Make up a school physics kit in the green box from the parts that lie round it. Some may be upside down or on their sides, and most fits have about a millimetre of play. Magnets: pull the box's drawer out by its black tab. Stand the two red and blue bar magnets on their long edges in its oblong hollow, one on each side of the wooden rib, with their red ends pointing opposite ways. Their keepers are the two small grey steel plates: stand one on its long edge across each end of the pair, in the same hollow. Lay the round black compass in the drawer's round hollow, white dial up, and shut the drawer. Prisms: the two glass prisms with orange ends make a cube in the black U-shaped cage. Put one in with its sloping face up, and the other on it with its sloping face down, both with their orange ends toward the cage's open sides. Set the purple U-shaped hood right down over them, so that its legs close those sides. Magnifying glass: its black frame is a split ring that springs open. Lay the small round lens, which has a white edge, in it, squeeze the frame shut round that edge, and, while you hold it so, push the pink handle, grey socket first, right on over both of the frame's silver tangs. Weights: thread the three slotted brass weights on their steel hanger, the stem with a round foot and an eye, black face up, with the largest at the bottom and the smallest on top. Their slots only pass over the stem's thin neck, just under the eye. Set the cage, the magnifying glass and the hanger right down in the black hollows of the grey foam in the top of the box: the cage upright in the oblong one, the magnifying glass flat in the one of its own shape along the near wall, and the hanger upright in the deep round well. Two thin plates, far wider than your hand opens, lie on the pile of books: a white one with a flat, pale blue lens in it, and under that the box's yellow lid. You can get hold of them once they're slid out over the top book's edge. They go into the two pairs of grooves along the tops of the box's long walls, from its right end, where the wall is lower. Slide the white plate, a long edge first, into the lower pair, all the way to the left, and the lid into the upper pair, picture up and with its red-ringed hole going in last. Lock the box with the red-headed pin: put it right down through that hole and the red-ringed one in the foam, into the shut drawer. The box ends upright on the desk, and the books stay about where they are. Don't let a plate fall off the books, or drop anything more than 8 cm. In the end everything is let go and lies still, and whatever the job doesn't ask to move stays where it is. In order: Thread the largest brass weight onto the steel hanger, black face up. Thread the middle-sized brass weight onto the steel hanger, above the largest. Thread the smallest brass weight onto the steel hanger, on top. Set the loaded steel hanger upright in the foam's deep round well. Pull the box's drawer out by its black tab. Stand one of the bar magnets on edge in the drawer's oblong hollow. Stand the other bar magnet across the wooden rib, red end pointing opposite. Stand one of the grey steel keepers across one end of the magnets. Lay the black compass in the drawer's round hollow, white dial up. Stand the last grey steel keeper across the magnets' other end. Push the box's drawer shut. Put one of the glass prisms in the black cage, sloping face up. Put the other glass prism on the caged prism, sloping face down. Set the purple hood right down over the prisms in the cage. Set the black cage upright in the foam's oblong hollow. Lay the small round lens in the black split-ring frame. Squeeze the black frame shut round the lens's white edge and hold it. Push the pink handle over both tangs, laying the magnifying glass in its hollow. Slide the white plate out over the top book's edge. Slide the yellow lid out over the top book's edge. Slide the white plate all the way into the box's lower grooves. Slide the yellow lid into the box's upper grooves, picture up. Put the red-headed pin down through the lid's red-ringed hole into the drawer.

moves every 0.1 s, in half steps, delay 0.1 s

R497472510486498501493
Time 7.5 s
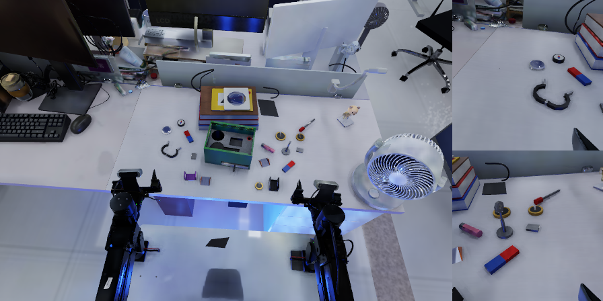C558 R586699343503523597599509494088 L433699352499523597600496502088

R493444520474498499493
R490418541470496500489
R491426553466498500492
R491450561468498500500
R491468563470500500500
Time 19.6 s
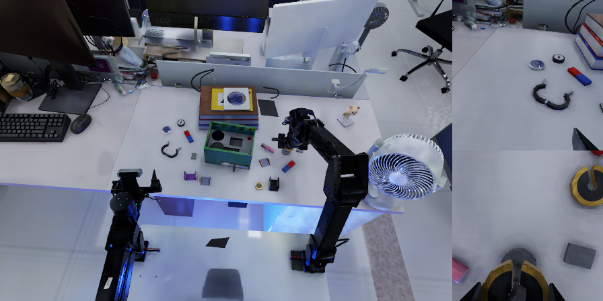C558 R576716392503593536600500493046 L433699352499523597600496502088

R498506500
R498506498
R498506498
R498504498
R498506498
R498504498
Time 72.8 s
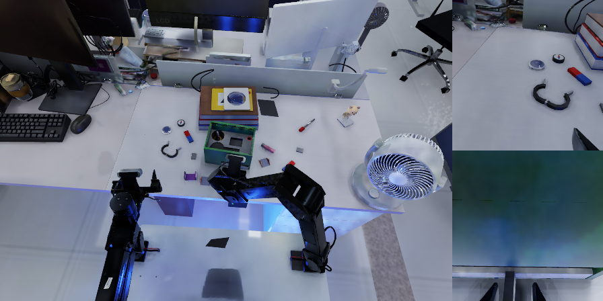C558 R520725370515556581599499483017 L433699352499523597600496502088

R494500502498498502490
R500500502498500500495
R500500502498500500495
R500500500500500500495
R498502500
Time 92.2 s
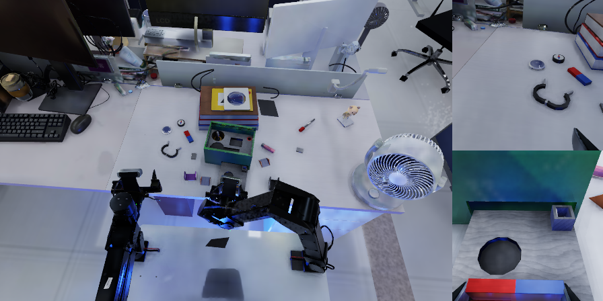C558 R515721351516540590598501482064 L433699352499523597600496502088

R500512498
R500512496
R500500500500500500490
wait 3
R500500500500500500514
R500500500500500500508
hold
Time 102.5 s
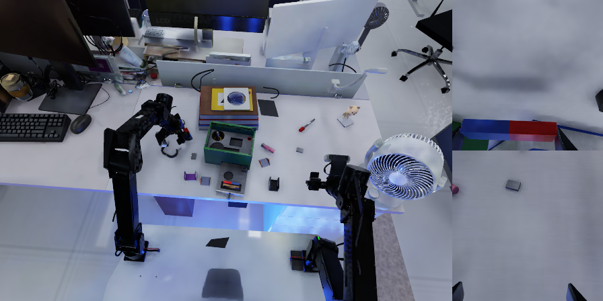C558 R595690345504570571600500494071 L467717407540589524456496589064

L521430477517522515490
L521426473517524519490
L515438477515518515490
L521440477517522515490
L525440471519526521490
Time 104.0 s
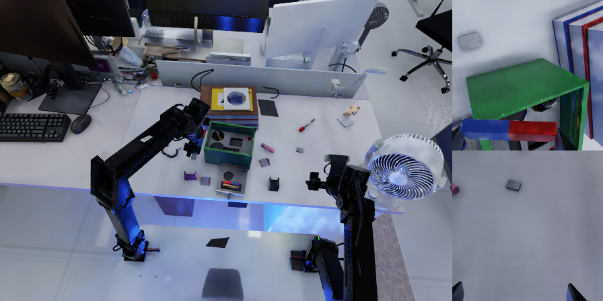C558 R595690345504570571600500495071 L485689382511589543531455584064

L525478473523530525490
L525480473525530525490
L527484473525528525490
L527486473525528525490
L527488475525528525490
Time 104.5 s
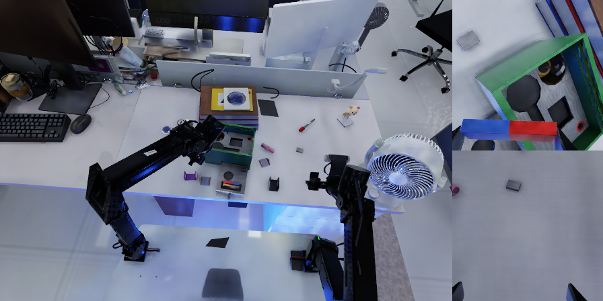C558 R595690345504570571600500495071 L492688373505584554559454566064

L527490475525528525490
L527494475525528525490
L527498475525528525490
L527500475525526525490
L529502474525526523490
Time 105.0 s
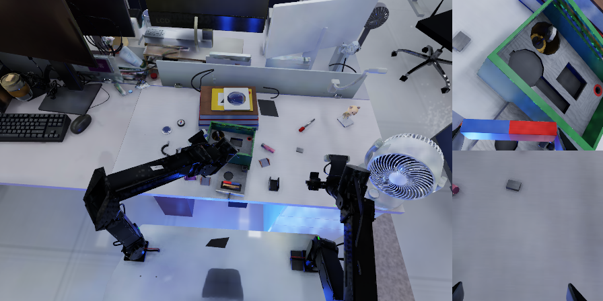C558 R595690345504570571600500495071 L499691364504576565582460541064

L529506474525526523490
L529508474525526523490
L529514474525528523490
L531522476525528525490
L531534476525526525490
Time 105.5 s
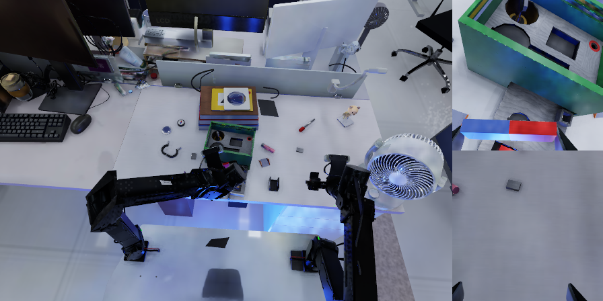C558 R595690345504570571600500495071 L505698355507566575596474514064

L531540476523524523490
L523522487519516513490
L522520491517514511490
L520522491519512511490
L519530487517514511490
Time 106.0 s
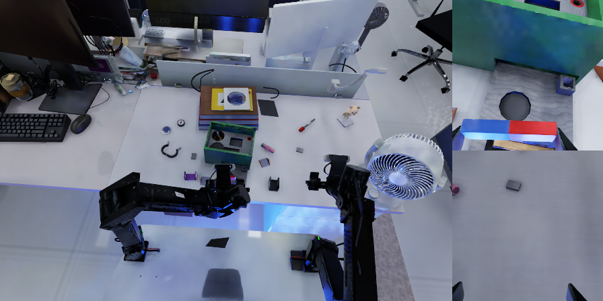C558 R595690345504570571600500495071 L511709349511558581599489494064

L516516491512510507490
L514508499510506503490
L510508501510502501490
L508508502508502502490
L506504502508502502490
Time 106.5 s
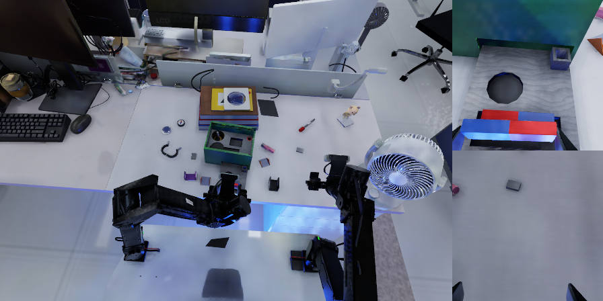C558 R595690345504570571600500495071 L513716346514555582599497485064

L506500502508502500490
L506502502508500500490
L506502502508500500490
L506502502508500502490
L504496504506500500490
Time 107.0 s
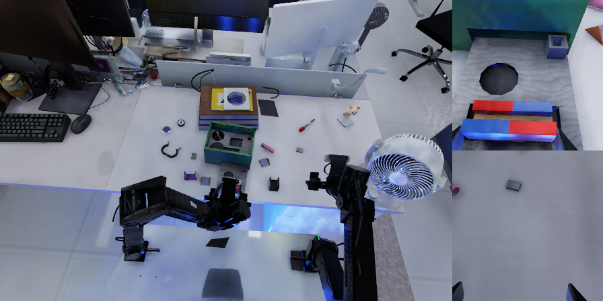C558 R595690345504570571600500495071 L514720345516553583598499482064

L502490506
L502488506
L502488506
L502488506
L502488506
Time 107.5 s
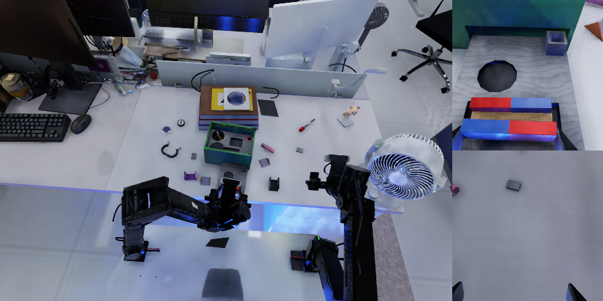C558 R595690345504570571600500495071 L514720345516553584598500481064

L502490506
L502492504
L502494502
L502496502
hold
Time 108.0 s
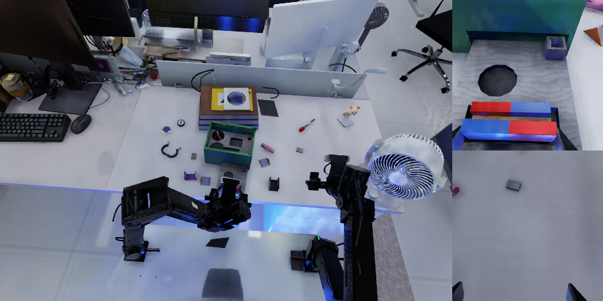C558 R595690345504570571600500495071 L515719345516551584598499482064

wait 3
L498500498502498502490
L498502498
L496504498
L498508496
L498508496
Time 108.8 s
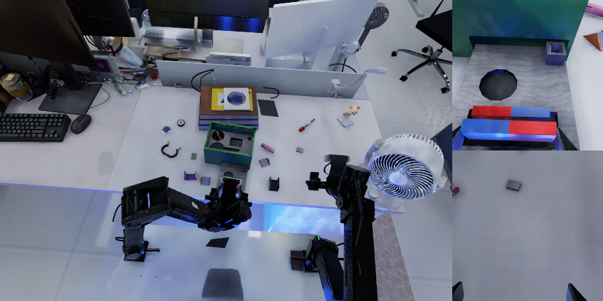C558 R595690345504570571600500495071 L515718346515550585599500483064

L498508496
L498510498
L498514498
L498516498
L498518496
L498522496
L502520498
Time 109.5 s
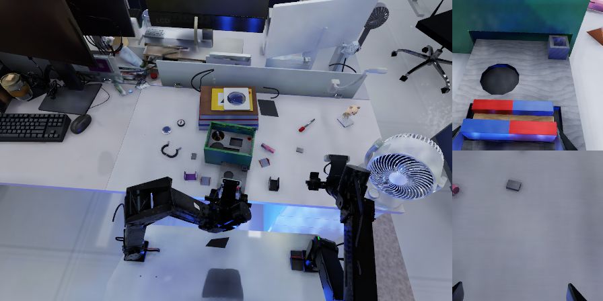C558 R595690345504570571600500495071 L514720346514550586599501483064

L502514498
L502508498
L502506498
L500506498
L500506498
L502506498
L502506498
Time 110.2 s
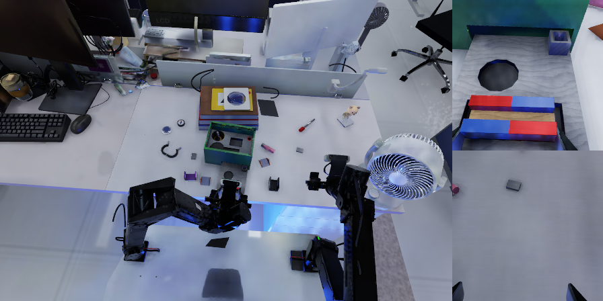C558 R595690345504570571600500495071 L514722345514550586599501483064

L500504498
L500504498
L500504498
L502504498
L500504498
hold
L500500500500500500490
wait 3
L500500500500500500514
L500500500500500500508
hold
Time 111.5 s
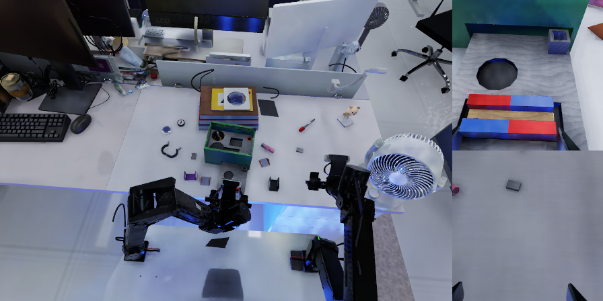C558 R595690345504570571600500495071 L515722345515550585599500483073

hold
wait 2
L489474485498496498500
L482446469494494496500
L469444478487484487493
L456460496481476481493
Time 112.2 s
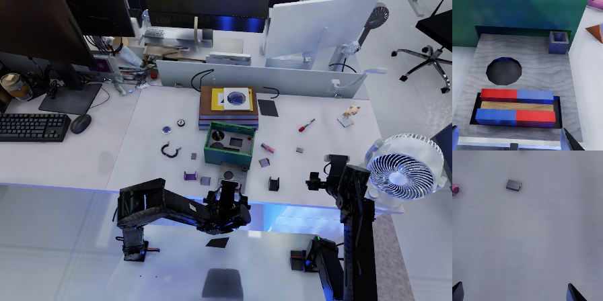C558 R595690345504570571600500495071 L512715341514553583599496486068

L450480507475472481494
L454484510475472479500
L459488512475472477500
L461488514475472477500
L465490518475474477500
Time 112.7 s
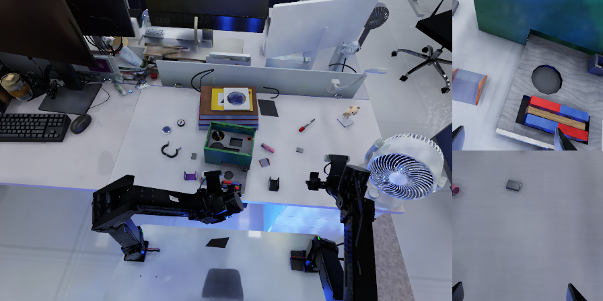C558 R595690345504570571600500495071 L502712344506567574598482509063

L465490520475474477500
L467492520475474477491
L469492522475474477491
L471496522477474477495
L471496524477474477500
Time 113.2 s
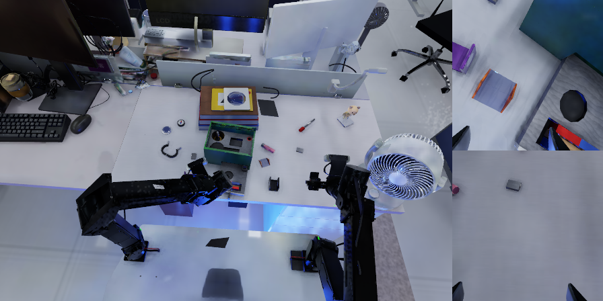C558 R595690345504570571600500495071 L493711349503580560589470535055

L473496525475474477500
L475496527475474477500
L477498527475474477491
L477500527475476479491
L477502527475476479495
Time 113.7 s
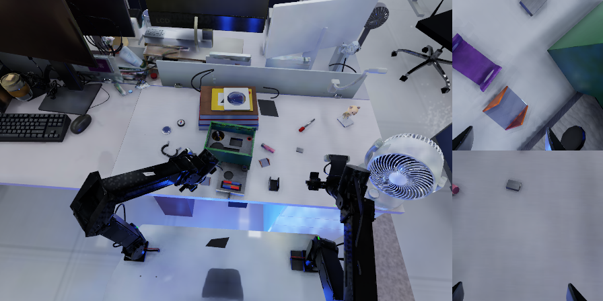C558 R595690345504570571600500495071 L485711355506590543572466561049

L477502529475476477500
L480504531475474477500
L482504531477476477500
L482506531475476477500
L482506533475476477500
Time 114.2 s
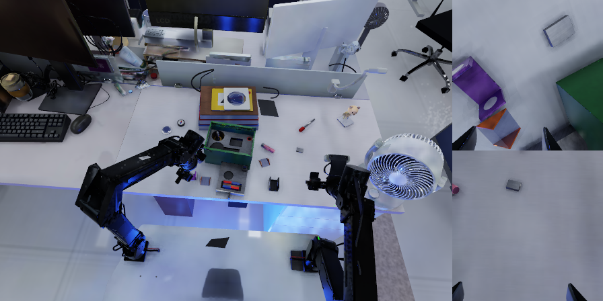C558 R595690345504570571600500495071 L478713364516596524549471582046

L486506535475474477500
L488508537475474477500
L490510541475476477500
L490512541475476477500
L492512538477478477500
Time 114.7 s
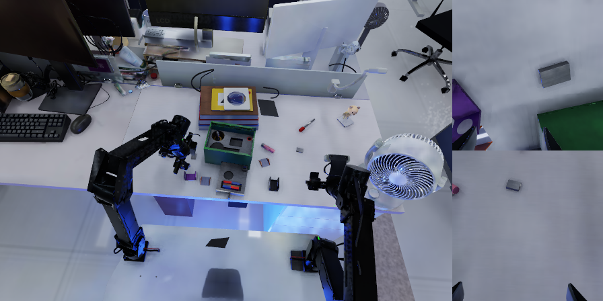C558 R595690345504570571600500495071 L474717374528596510526483595046

L496508532479480481500
L497506526483484485500
L501502514489490491500
L501500512491492490500
L501500514491492490500
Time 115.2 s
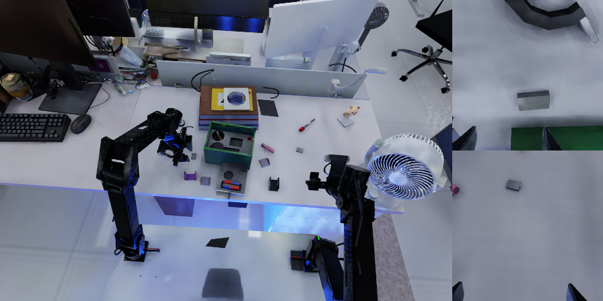C558 R595690345504570571600500495071 L473719380536593502513493599046

L499502516491492490500
L501502512492492492500
L501500512492492492500
L501500512492492492500
L501498510494494492500
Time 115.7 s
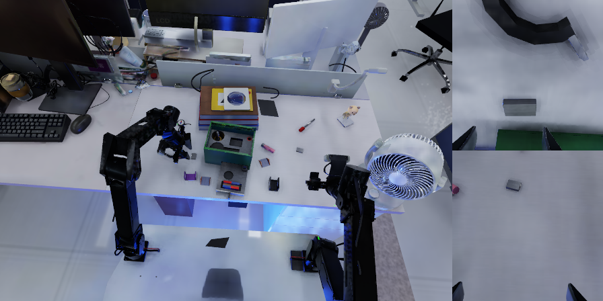C558 R595690345504570571600500495071 L472721383541591499506498600046

L502496504496496494500
L504496502
L504496502
L502496502
L502494500
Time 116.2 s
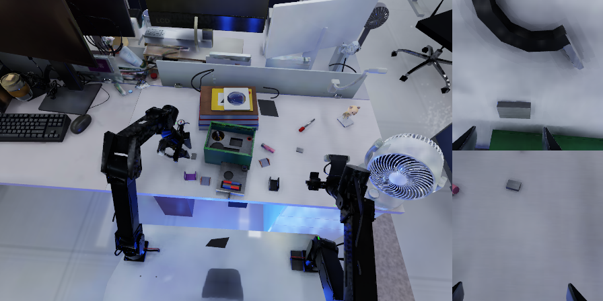C558 R595690345504570571600500495071 L472721384542591498504500600046

L502494500
L502496500
hold
hold
hold
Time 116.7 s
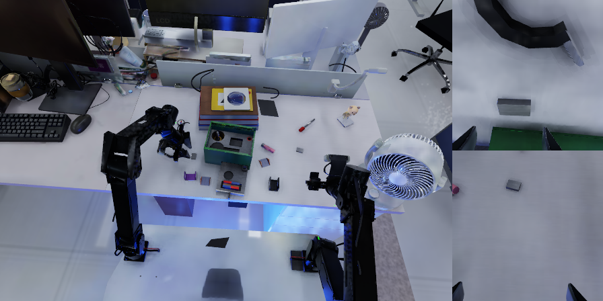C558 R595690345504570571600500495071 L472721384543590498504500600046

L504510500
L508518500
L510522501
L508520500
L508518500
L506518500
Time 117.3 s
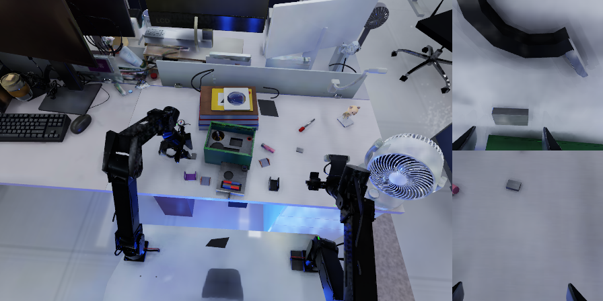C558 R595690345504570571600500495071 L473724385543590499503500600046

L506520500
L506520500
L506514498
L504508498
L502504498
